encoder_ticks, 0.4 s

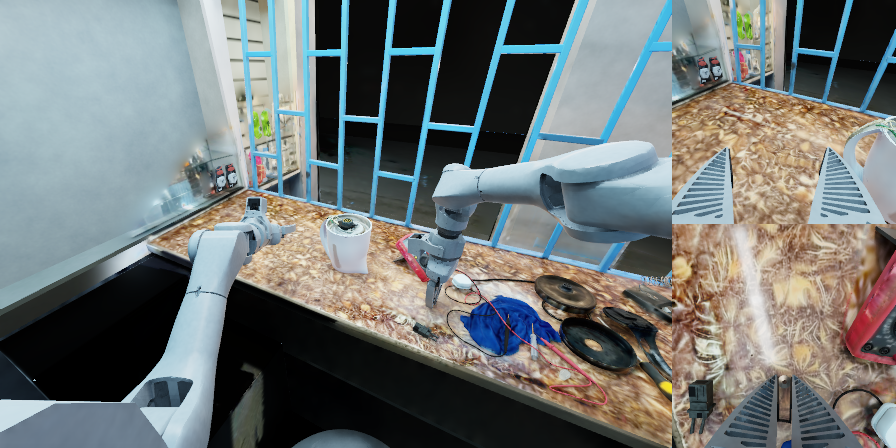R joints 1 -24 -114 -50 51 -56 48, 356 -257 14, -1 -1 -100, 77 -64 0, 15. L joints 68 0 -1 -101 -1 53 -1, 528 226 163, 90 -1 -44, 0 -100 2, 119. Base. Camera -224 23 614, 87 0 -50, 1 -100 0
2060,1775,747,1481,2631,1409,2590,15,2823,2044,2040,895,2040,2656,2041,119,0,0,2048

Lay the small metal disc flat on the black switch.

2062,1772,749,1476,2633,1408,2590,13,2823,2044,2040,895,2040,2656,2041,119,0,0,2048
